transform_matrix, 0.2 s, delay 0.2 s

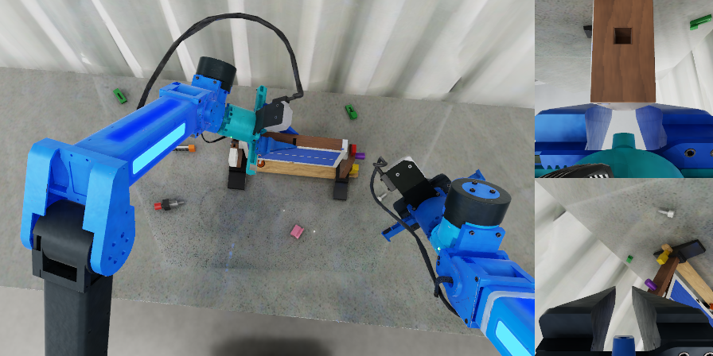R 369 -254 184, 77 -1 -64, -43 73 -52, 18. L 461 -36 166, 0 -88 -48, 99 -8 15, 24. Camera 138 -2 750, 38 2 -92, 4 -100 0
right matrix: -0.473 -0.434 0.767 0.369 -0.681 0.732 -0.006 -0.254 -0.559 -0.525 -0.642 0.184; gripper: 0.018
left matrix: 0.170 0.985 0.001 0.461 0.473 -0.081 -0.877 -0.036 -0.864 0.150 -0.480 0.166; gripper: 0.024

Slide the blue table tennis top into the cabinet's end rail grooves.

right matrix: -0.473 -0.434 0.766 0.369 -0.682 0.732 -0.006 -0.254 -0.558 -0.525 -0.642 0.184
left matrix: 0.409 0.901 0.147 0.447 0.468 -0.068 -0.881 -0.035 -0.784 0.429 -0.449 0.162; gripper: 0.013
